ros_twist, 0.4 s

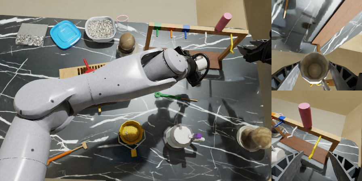R 522 -377 278, 66 27 -70, 38 -93 0, 49. L 482 -240 193, 37 -62 -69, 89 44 8, 52. Camera 164 3 854, 30 -3 -95, 3 -100 4

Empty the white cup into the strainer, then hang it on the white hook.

right_twist: {linear: {x: 0.000, y: 0.000, z: 0.000}, angular: {x: 0.00, y: 0.00, z: 0.00}}
right_gripper: {position: 0.050}
left_twist: {linear: {x: 0.037, y: -0.040, z: 0.016}, angular: {x: 0.11, y: -0.01, z: -0.06}}
left_gripper: {position: 0.039}
